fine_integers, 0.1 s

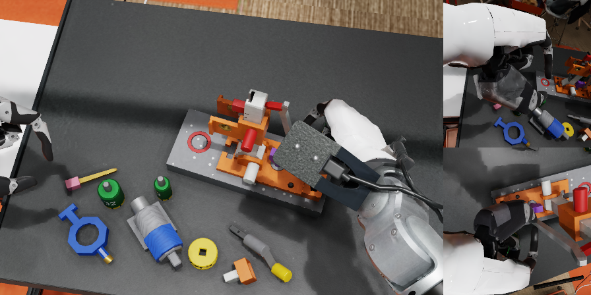R 398 -82 123, 14 59 -79, 97 -23 0, 7, tips 10 92 180, 0 115 179, -11 82 116, -28 85 117, -46 87 119. L 279 189 220, -14 -74 -65, -89 38 -24, 23, tips 6 -84 183, -4 -124 180, -16 -84 118, -33 -83 117, -51 -87 118. Camera 93 -33 765, 40 6 -91, 14 -99 0
39841,-8236,12291,-20714,-16453,-7063,708,1034,9175,17983,-6,11470,17856,-1070,8224,11621,-2805,8462,11691,-4596,8692,11882,27925,18914,21969,12349,-21107,8382,2328,588,-8350,18293,-413,-12430,17987,-1565,-8355,11806,-3297,-8312,11656,-5078,-8673,11769

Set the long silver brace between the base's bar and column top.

39489,-8096,12158,-20860,-16775,-7246,0,1040,9116,18008,-6,11465,17854,-1069,8224,11621,-2805,8462,11690,-4596,8692,11882,27935,18909,21985,12346,-21108,8388,2801,588,-8416,18269,-413,-12367,17968,-1563,-8358,11792,-3297,-8312,11655,-5077,-8674,11768
